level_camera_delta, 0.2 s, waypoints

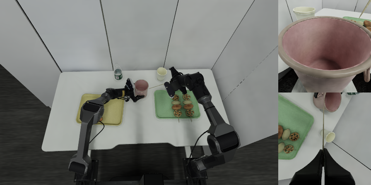R 195 740 506, -19 82 54, -51 -55 66, 1. L 22 991 591, 85 41 33, 37 -1 -93, 90. Camera 1034, 1 86 50, 100 -2 0

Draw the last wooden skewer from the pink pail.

R499493499501501501499 L499500500500500501459
